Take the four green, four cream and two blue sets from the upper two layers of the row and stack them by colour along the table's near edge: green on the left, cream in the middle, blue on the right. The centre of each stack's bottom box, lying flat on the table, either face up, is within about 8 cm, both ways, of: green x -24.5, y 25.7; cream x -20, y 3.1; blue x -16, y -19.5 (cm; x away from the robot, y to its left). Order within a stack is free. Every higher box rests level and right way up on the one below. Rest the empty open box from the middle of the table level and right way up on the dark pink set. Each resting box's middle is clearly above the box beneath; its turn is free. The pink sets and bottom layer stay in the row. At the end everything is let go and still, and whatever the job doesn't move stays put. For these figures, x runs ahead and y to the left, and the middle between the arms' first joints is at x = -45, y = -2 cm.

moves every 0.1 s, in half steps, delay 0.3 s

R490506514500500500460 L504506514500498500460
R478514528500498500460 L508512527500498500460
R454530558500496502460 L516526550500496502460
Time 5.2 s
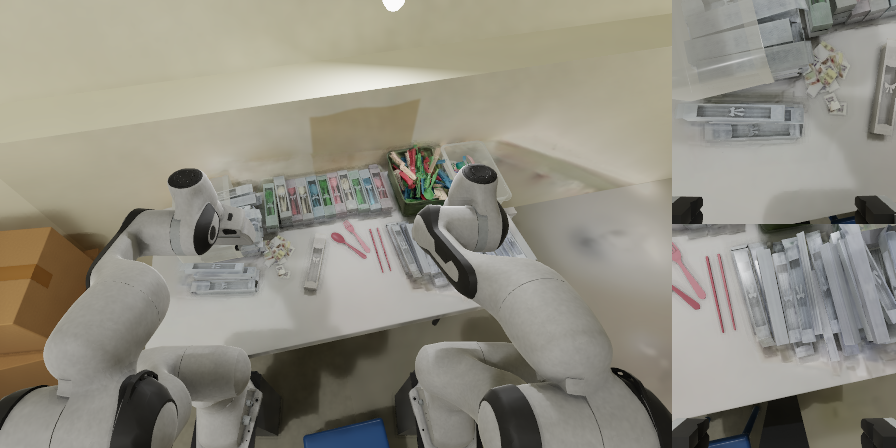C557 R571715374500600500600500499078e570628259 L418715373498600500600502500079e419628259

R434546583496494503461 L525540571498492502461
R410564611495494505482 L535556594494490503483
R397576629491496505500 L541566611492488503500
R390584642491496505500 L544574627492488503500
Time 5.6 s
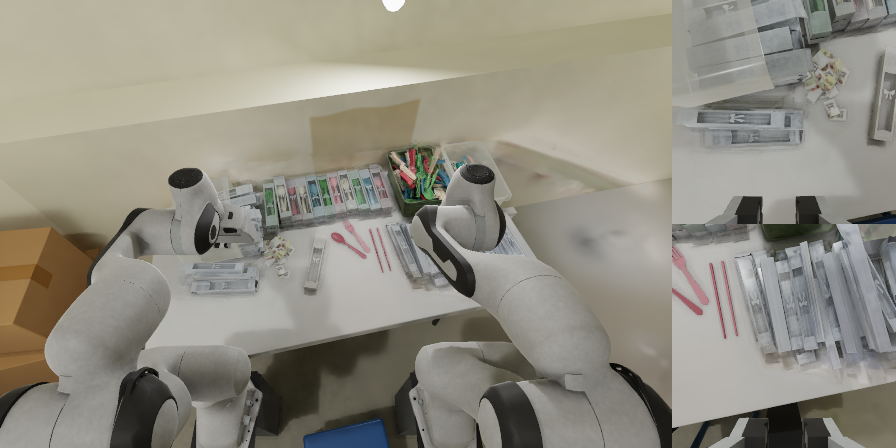C557 R568716379500600504600500502000e570626265 L419716377498600503600502501000e419626264

R389588647489496508500 L545580635492488503500
R389590647491496507500 L545582637492488503500
R391590646491496507500 L541584637493488505500
R391588644493496507500 L540582638493486505500
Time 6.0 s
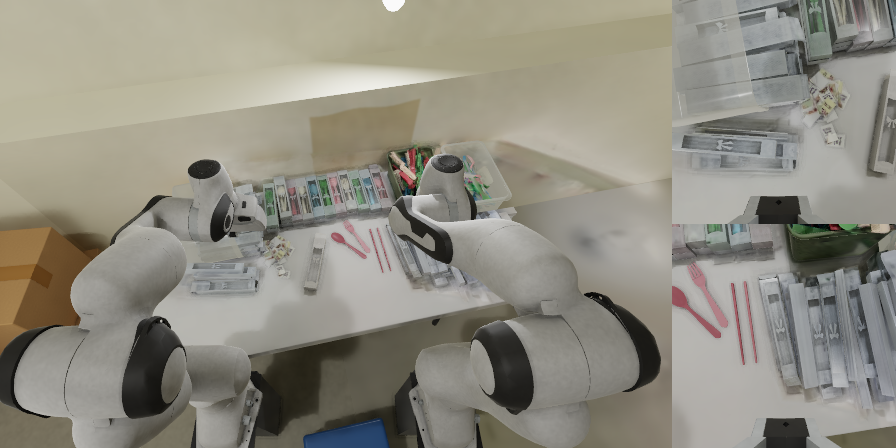C557 R556723393499600504600501506000e570622283 L423722390496600503600503505000e420622279

R390586642493496507500 L540582638495486507500
R392586642495498507500 L539584636495488507500
R394588642495496505500 L541584635497488505500
R394590642497496505500 L543586633497488505500
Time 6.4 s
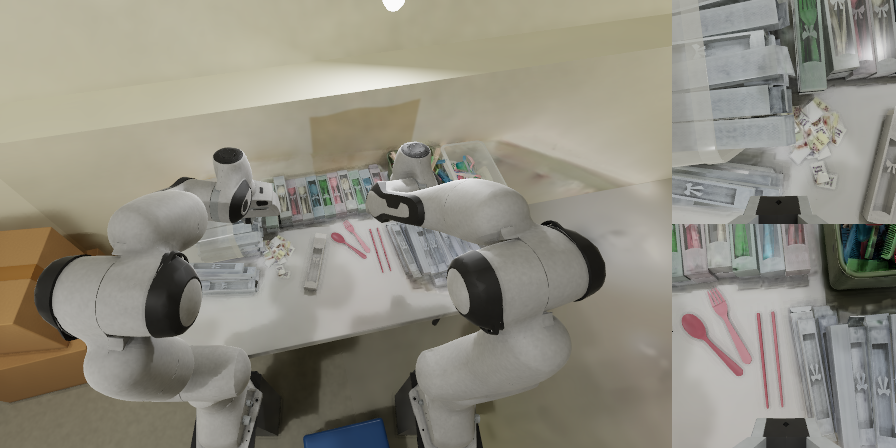C557 R539735415496600501599504511000e565625314 L430733410495600501599505512000e421623307

R396592642496496503500 L543588633497488505500
R398594641496496503500 L542588627497488507500
R400596641496494501500 L539588621497488507500
R407594634496494499500 L531584607497490507500
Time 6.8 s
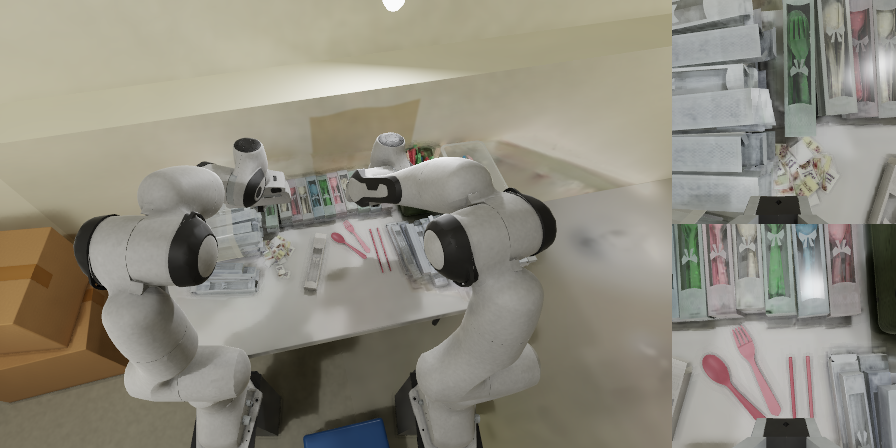C557 R524745434491600500599509514000e561635336 L435743428493600500598507517000e422630328

R412590627496494499500 L525580593497490507500
R431590602 L515574573497492507500
R446590581 L509570557497494507500
R468578554 L504560538497496507500
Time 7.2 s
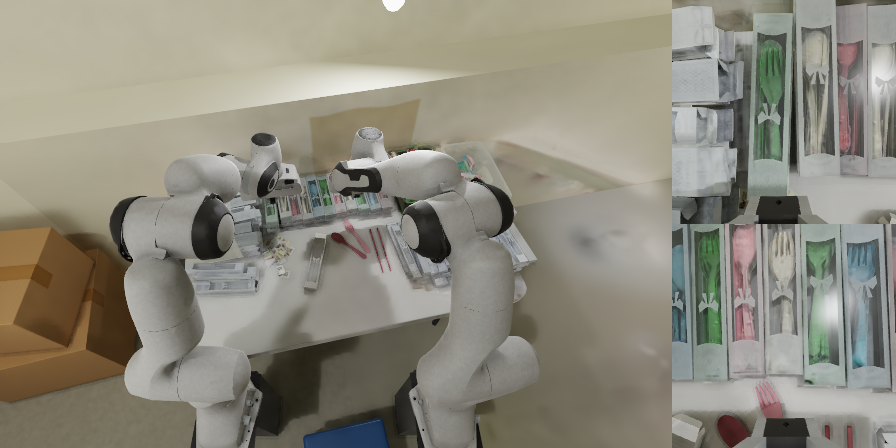C557 R510757451489599499598511518000e555651352 L441754443492600499597508522000e423641343

R483566535 L502552524497496507500
R493542521 L500534514497498505500
R498522512 L500522510
R499510508 L497512509
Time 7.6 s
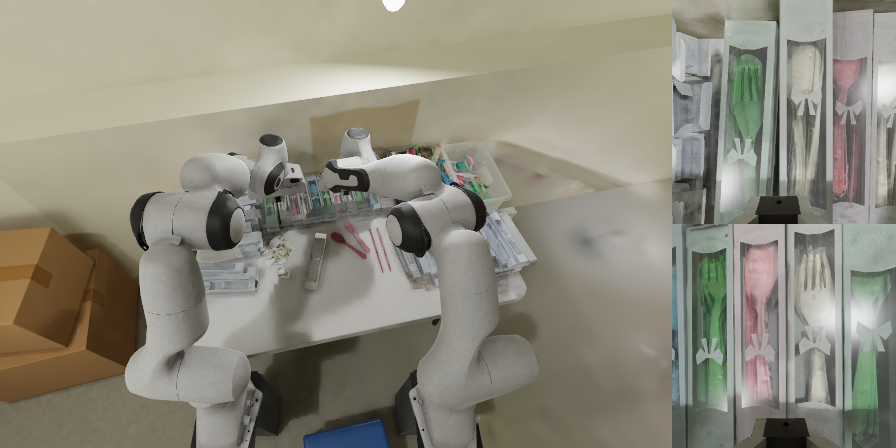C557 R504767460488599498597512519000e551664361 L443762448492600499597508523000e425647351

R499506506 L497510507
R501508504499500494500 L497510507
R500510502499500494500 L497510505
R498510502 L499510504
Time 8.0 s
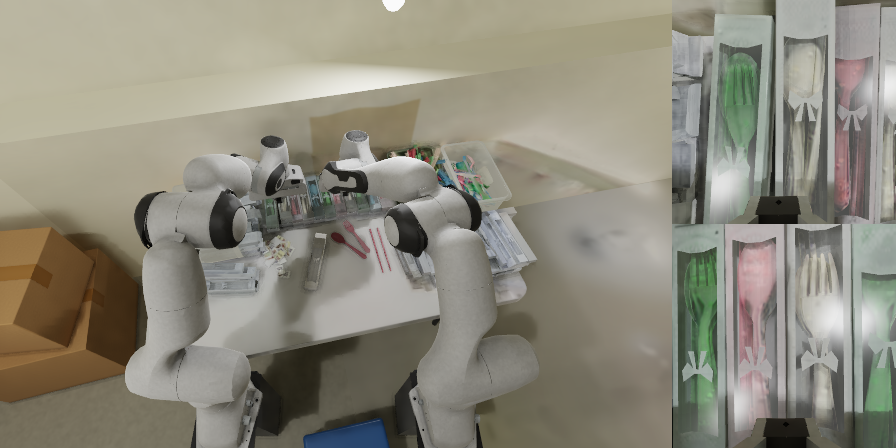C557 R503770462487599498597513518000e550667363 L443764449492600498597508524000e425650352

R498510502 L501510504
R498508502 L502506502
R500504502
hold
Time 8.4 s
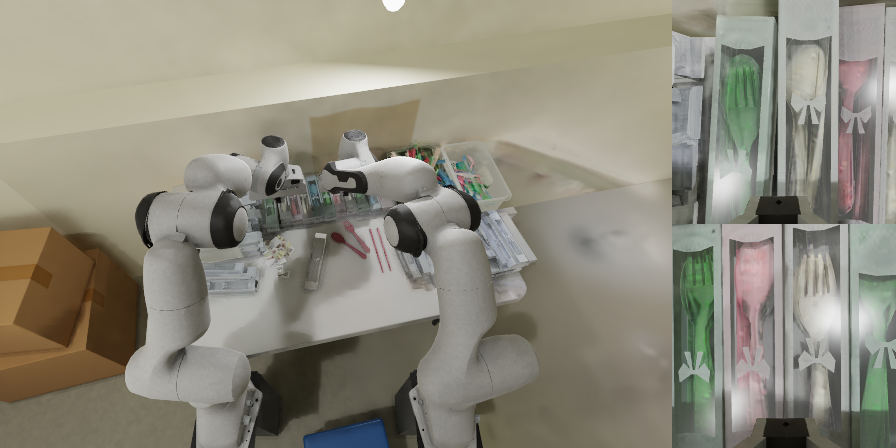C557 R503770462490599498598511518000e550668363 L442765450491600497597510524000e425650353

hold
L498496498
hold
hold
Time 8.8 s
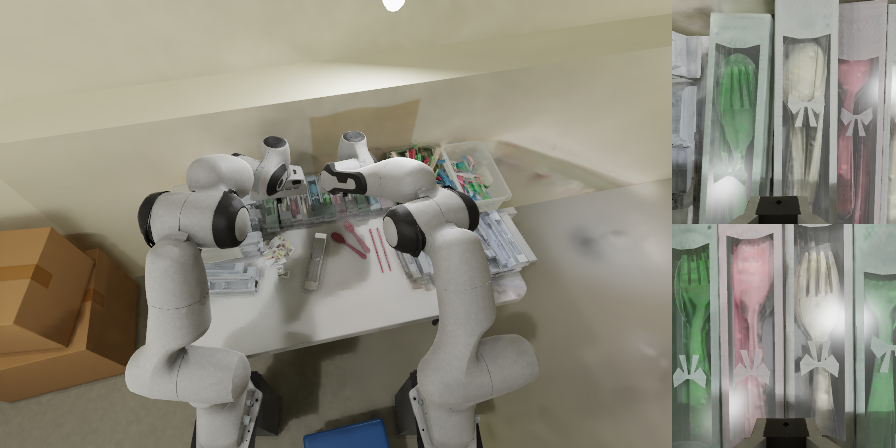C557 R503771462490599498598510518000e550669364 L443766450490599497597510524000e426651354

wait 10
R504508497 L502510498
R508522497 L501526496
R508534497 L501538496
R510542496 L504546497500502500500
R506540499 L504542501
R503536504 L505536505
R499528506 L505528507
R497524507 L505522509
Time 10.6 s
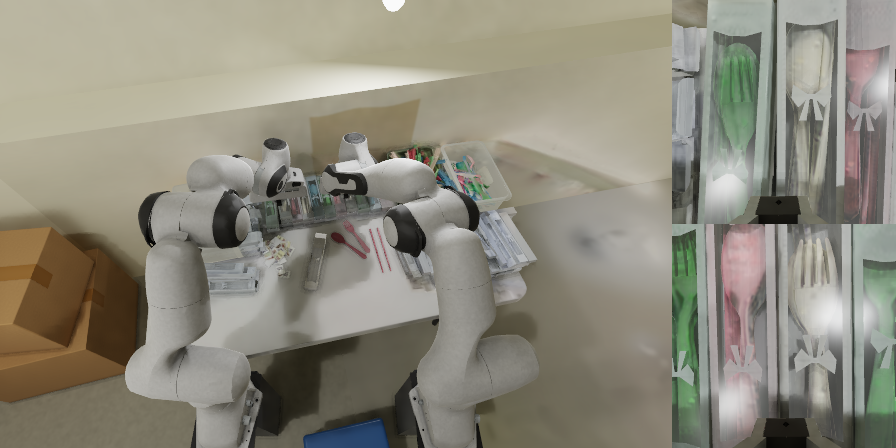C557 R504774461490599496598510518000e550670364 L442768449489599496597511523000e426652354

R497520507 L505518509
R497520507 L504522510
R499520506 L503524508
R499520506 L501520506
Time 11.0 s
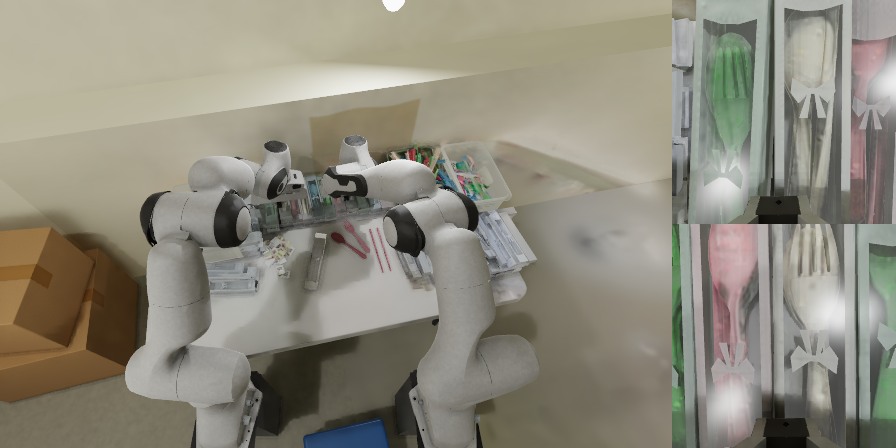C557 R504776461490599496598510518000e550671364 L443770448489599496597511523000e426653355

R502520498 L499514496
R504520487 L498512486
R507518479 L501510478
R510514472 L502508471
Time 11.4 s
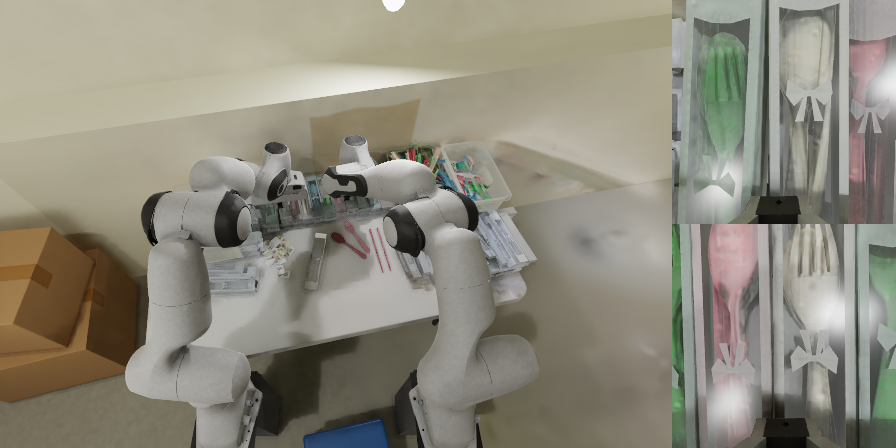C557 R504776461490599496598510518000e550671364 L443771449490599497597511523000e426653355

R511512468 L503506465
R511512468 L503506465
R511510466 L502504461
R511508466 L504504459
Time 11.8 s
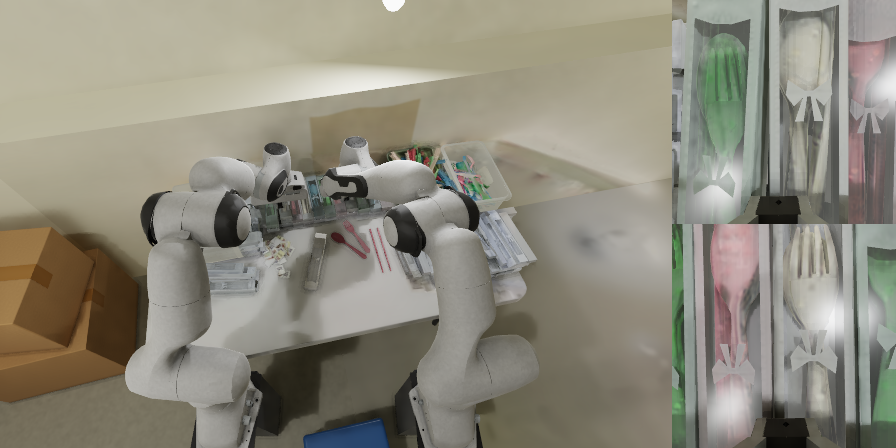C557 R504776461490599499598510518000e550670364 L443771449490599498597510523000e426653355

R511508464 L503502457
R511508466 L502500461
R510508472 L501500465
R509506478 L500500472
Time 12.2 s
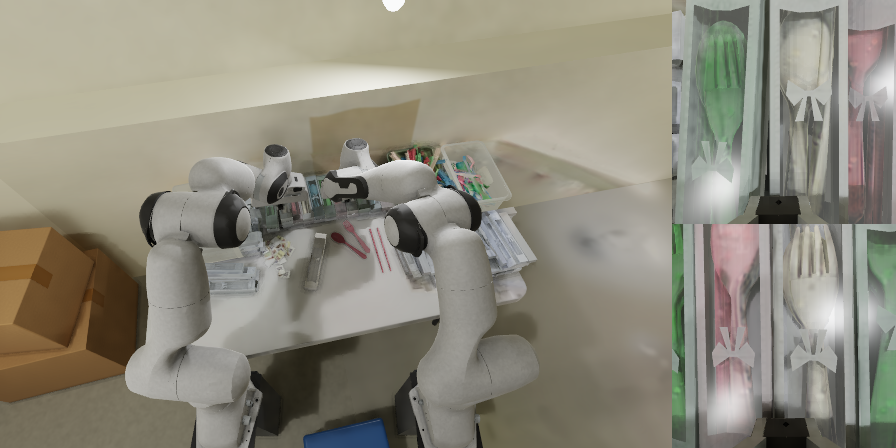C557 R505776458490599499598510518000e551668363 L444771447490600498597510523000e426652354

R507506483 L498500476
R508506485 L497498480
R500500500 L500500500
L500500500
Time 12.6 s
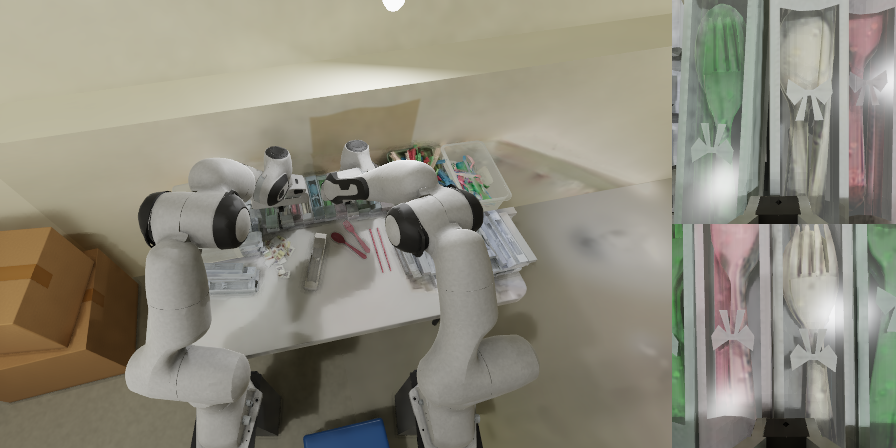C557 R505776456490600498598510518000e551666362 L444771445490599498597510523000e426650353

hold
hold
hold
hold
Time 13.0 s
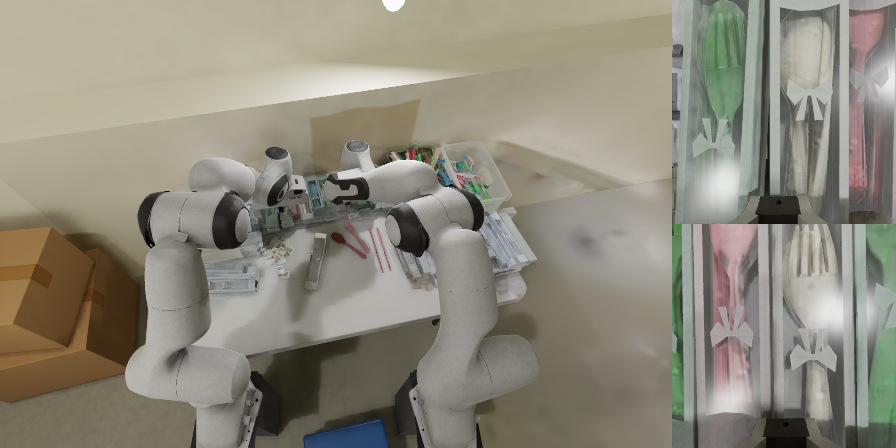C557 R506776456490600498598510518000e551665362 L444771444490599498597510523000e426650353

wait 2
R500482500 L500484502
R500462500 L500468502
R510456476499500496500 L507460483500500498500
R519452453501498492500 L515452465
R529460429502498488540 L524458444501500496540
R539468411503498483540 L531466424501500496540
R539476415505500483540 L533474414501500494540
R536480422508502485530 L535480414503500491530
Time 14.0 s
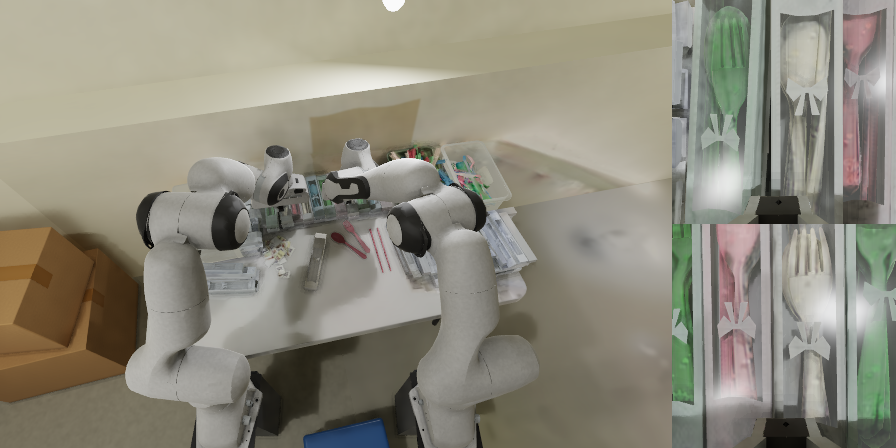C557 R507773454491600497598509519005e551662360 L445769443489599498597511523005e427648351

R524494446506502489515 L530482422503498491516
R513508468507504493506 L526482433503498491507
R508524487507504495500 L517498455503498493500
R504534497507504495500 L512516474503498493500
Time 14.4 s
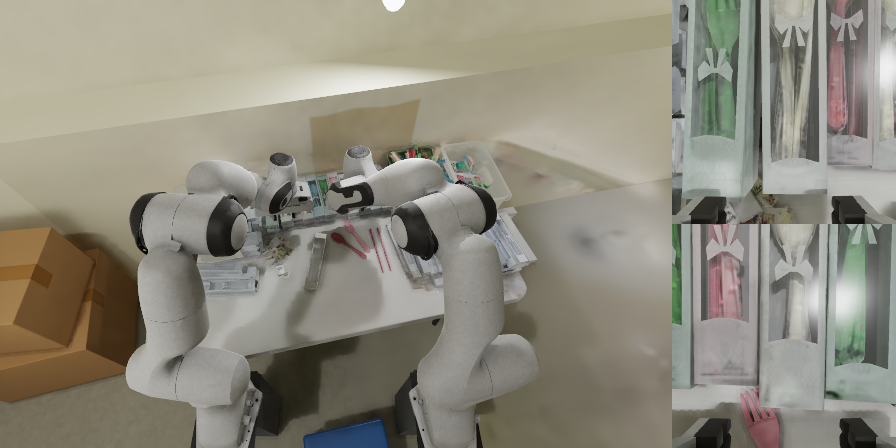C557 R511771443497600497598503521059e552654355 L449767432490599497597511522058e428643345

R501540508505504495500 L508532489503498493500
R496544515506504497500 L506546497503498493500
R493532531506504497500 L502546516503498495500
R489520546508504497500 L499542533
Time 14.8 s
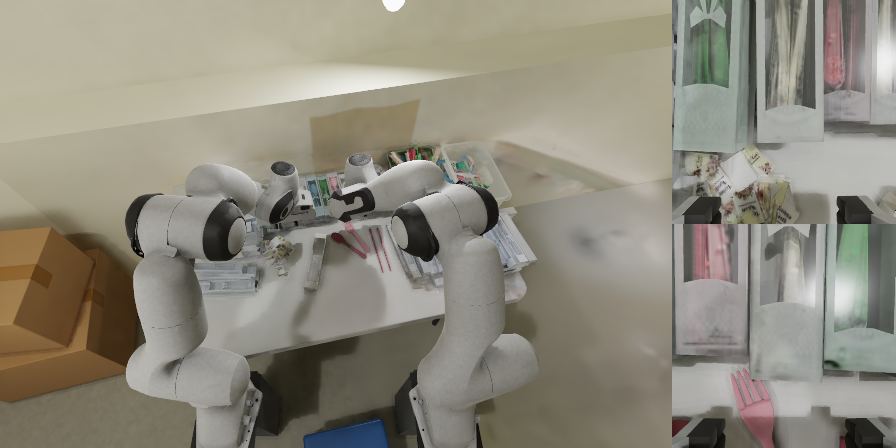C557 R513775439499600497598502521062e552653354 L451769424491600497597510522060e428640343

R487508557508504497500 L495530549
R485502559508502497500 L496518565
R487500547505502495500 L497510571
R491502532503502495500 L497508569
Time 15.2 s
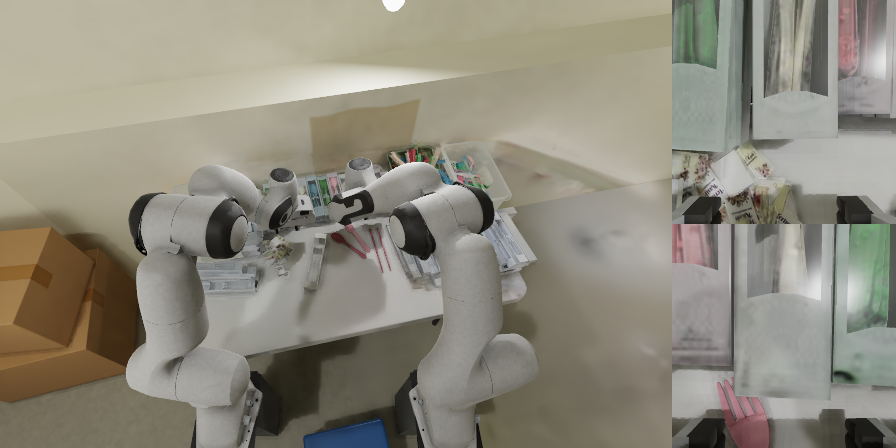C557 R513779440498600497598502521062e551656356 L451773424492600497597509523060e428642345

R493502523503502495500 L498508551
R495500517503502495500 L500508536
R494500515503502495500 L500508524497504496500
R495498517503502495500 L499506520497506496500
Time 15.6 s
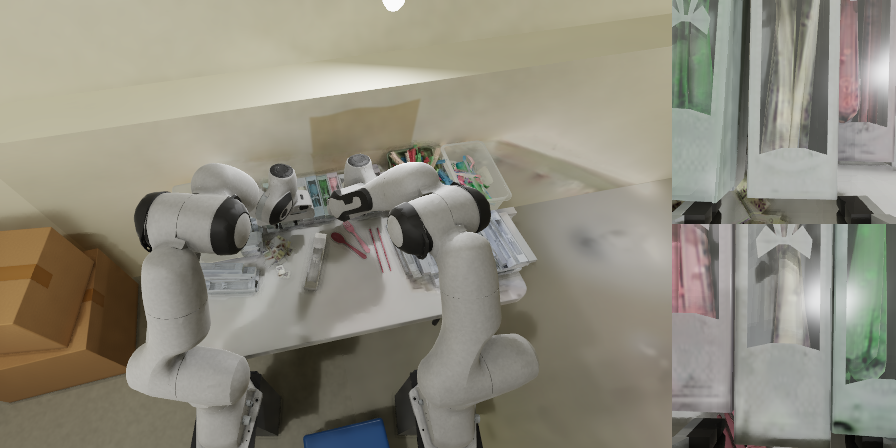C557 R512780444498600498598502520062e551658358 L450774431492600499596508525060e428645348

R494500515 L499504518497506496500
R496500511 L500504516
R497502505 L502504512
L505504505
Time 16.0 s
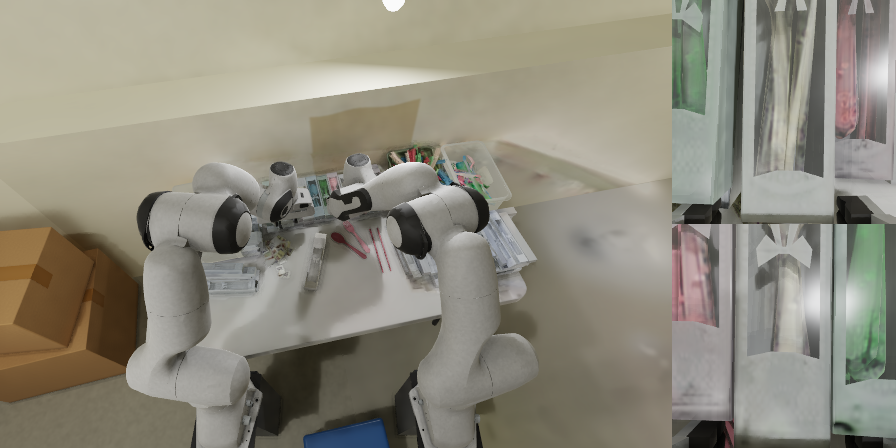C557 R512779446499600500598501520062e550659358 L449775433491600499597509524060e428647349

L506502501
L506500497
L504498497
L501496496
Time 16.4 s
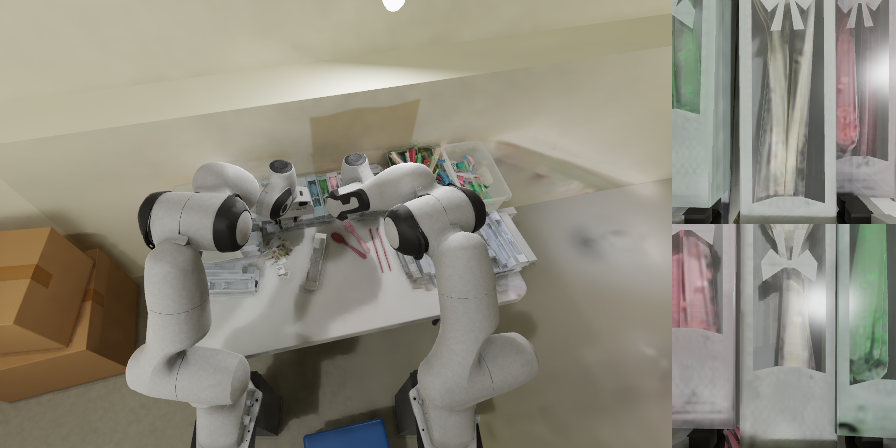C557 R511780447500600500598500520062e549660358 L449775435492600499597508522060e428648350

L500496498
L498496498
L498496498
L498496498
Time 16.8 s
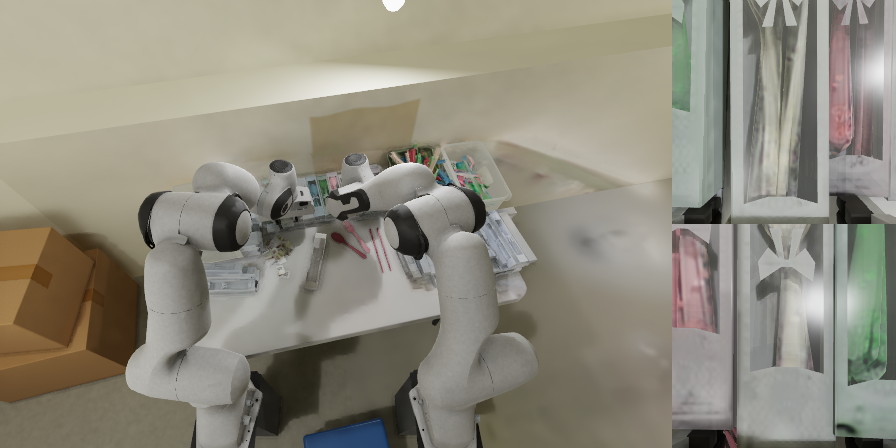C557 R511780447500600500598500520062e549660358 L450776435493600498597507523060e428648351

L500496498
L500496498
L500496498
L500496498
L500496498
L500496498
L500496498
L500496498
L500496498
L500496498500500500460
L500498498500500500460
L499498496500500500460
L499500496500500500462
L499500496500500500462
L500500498500500500462
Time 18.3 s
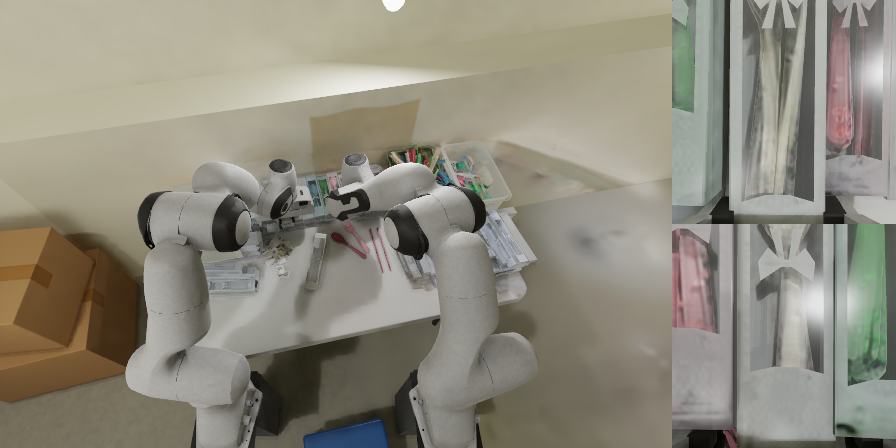C557 R511780447500600500598500520062e549660358 L450775435493600498597507523038e428648350

L501482494
L500464490
L504430473500502500490
L508404458502506500490
L515414413502524500490
L521436371502540500490
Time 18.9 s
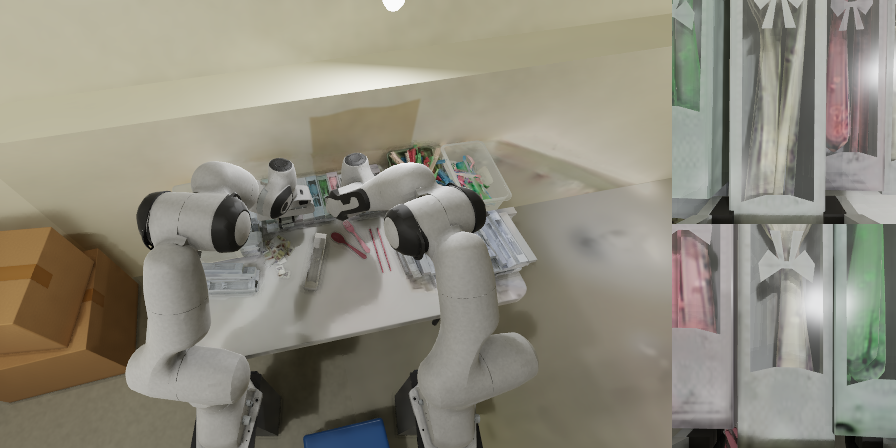C557 R511780447500600500598500520062e549660358 L450773435493600498597507523038e427646349

L523468337500554500490
L523488322502560498490
L519498323504566497490
L518498327506572497490
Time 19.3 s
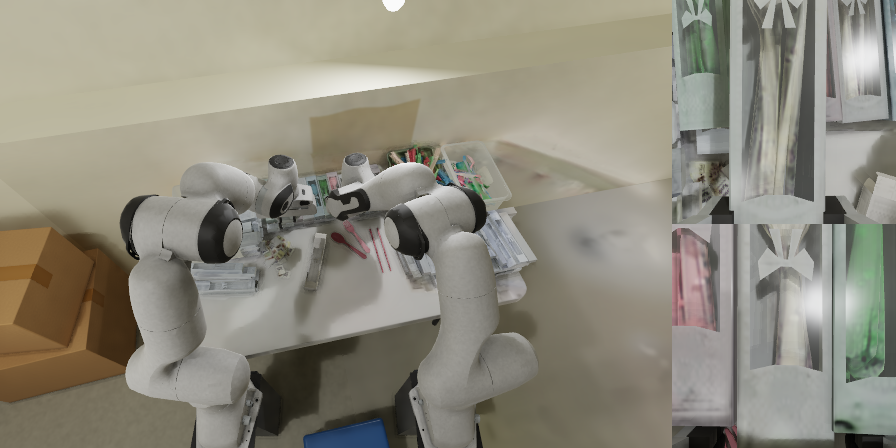C557 R511780446500600500598500520062e550660358 L454761421493600498600507506038e427636336

L516496342506576497490
L516494352508578497490
L516494366508578497490
L515494376508578497490
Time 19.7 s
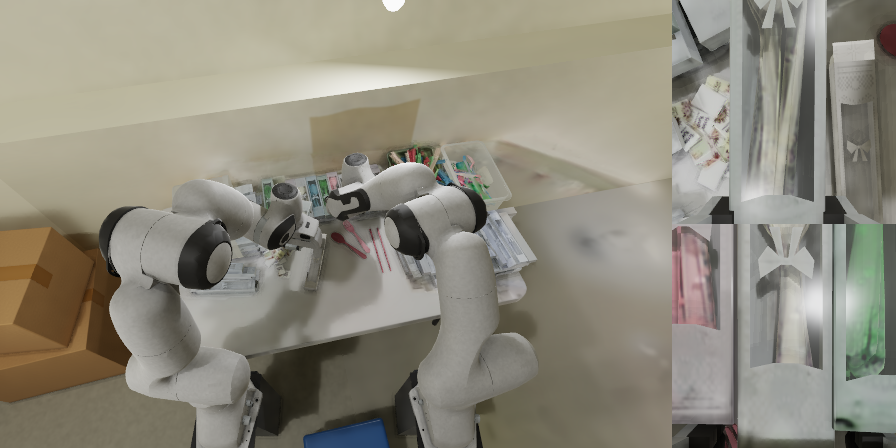C557 R511780446500600500598500520062e550660358 L459762398494600499596505474038e427629324

L517494386508580499490
L520494394508580499490
L525494399508578497490
L525494401508578497490
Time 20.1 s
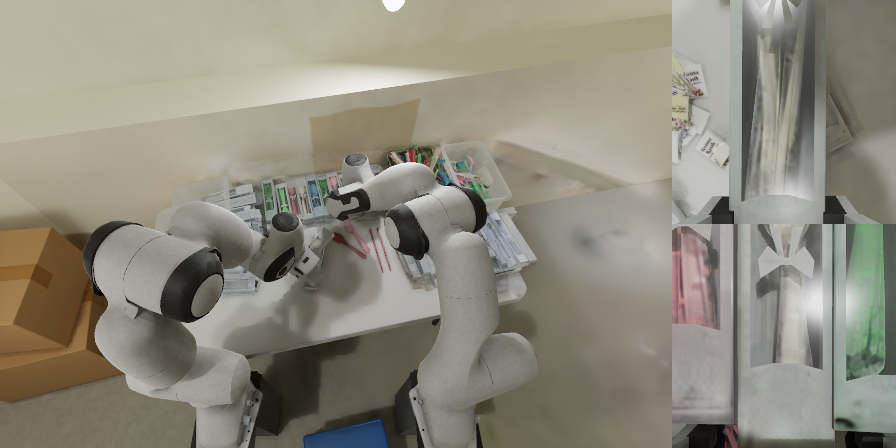C557 R511780446500600500598500520062e550660358 L461763376495600501577504437038e428624312

L525496413508570497490
L522500422508562497490
L520520446508546497490
L517538465508534497490
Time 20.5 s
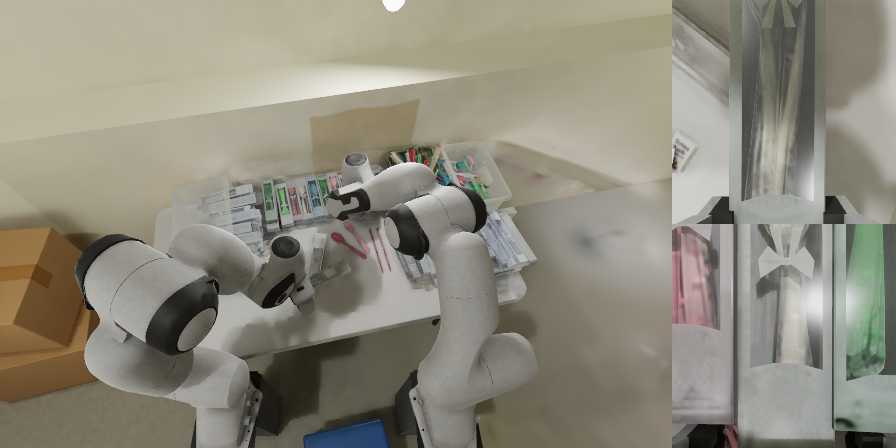C557 R511780446500600500598500520062e550660358 L464765360497600502546503411038e429623302

L514556484506520497490
L514574496501506494490
L519588503496500490490e517552690
L523602507492496489490e533568703
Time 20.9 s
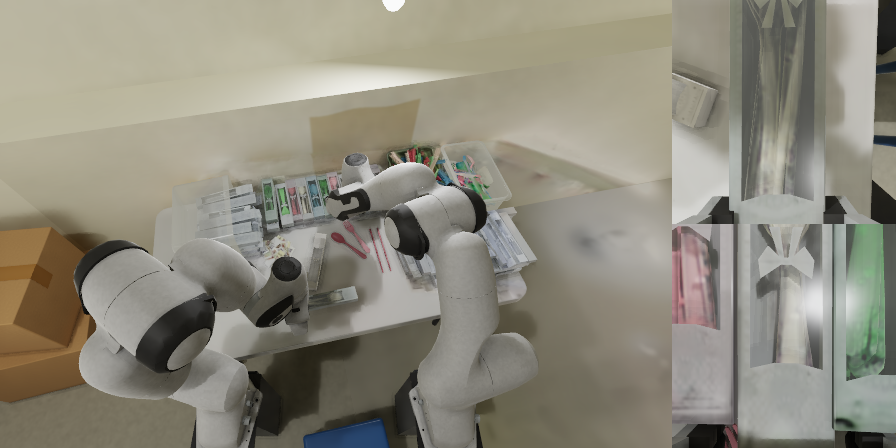C557 R511780446500600500598500520062e550660358 L465767350496600506521507403038e429622300

L522604509491496491490e546574691
L519604507491496493490e557578673
L517588505489496496490e555568635
L517568507491498497490
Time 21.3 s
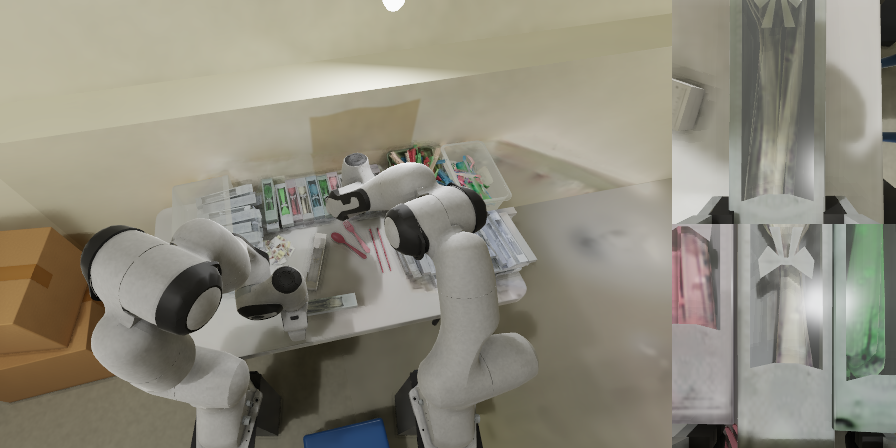C557 R511780446500600500598500520062e550660358 L464772350497599510518510402038e429625311

L517546507493500497490
L515526506
L513516506
L513512504
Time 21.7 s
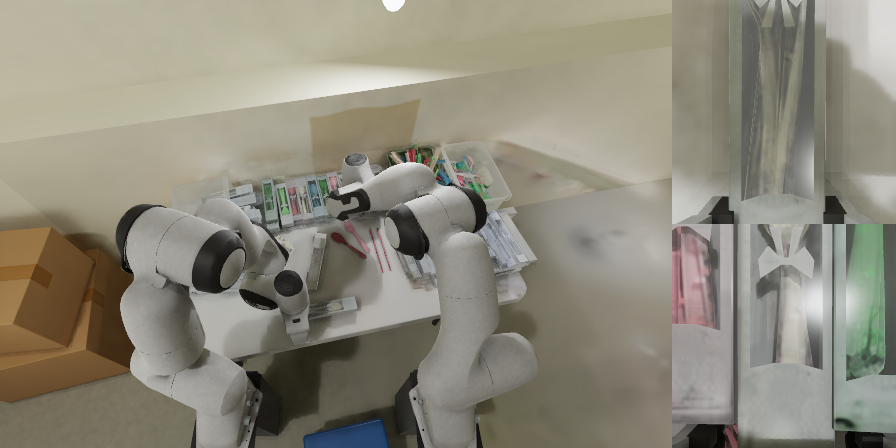C557 R511780446500600500598500520062e550660358 L465781350498600507520508402038e433631326

L511512504
L510514502
L508514501
L506512499
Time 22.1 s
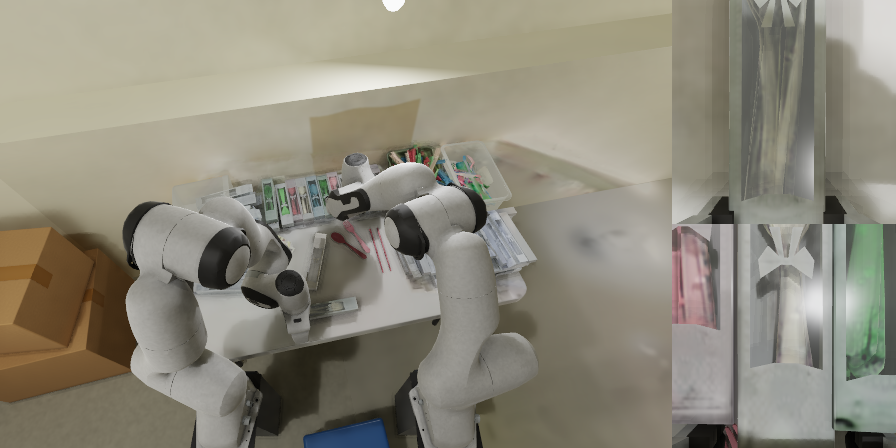C557 R511780446500600500598500520062e550660358 L466782350499600507519507402038e435632329

L502508500
hold
hold
L498494500
